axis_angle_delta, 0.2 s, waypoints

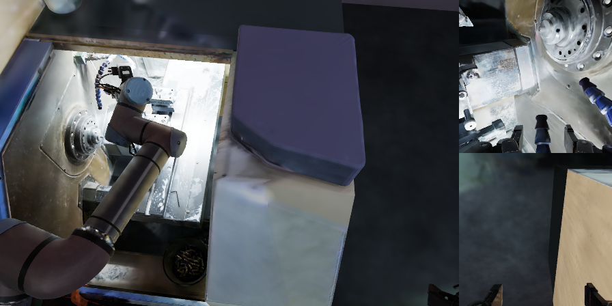R 378 -446 427, 48 1 -88, 0 100 1, 87. L 932 444 207, 45 50 -74, 2 82 57, 48. Camera 265 -14 1122, 47 5 -88, 11 -99 0

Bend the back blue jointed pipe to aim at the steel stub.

left position: -4.1 -2.0 3.3; rotation: 0.23 0.87 -0.44 0.1; gripper: 8.7
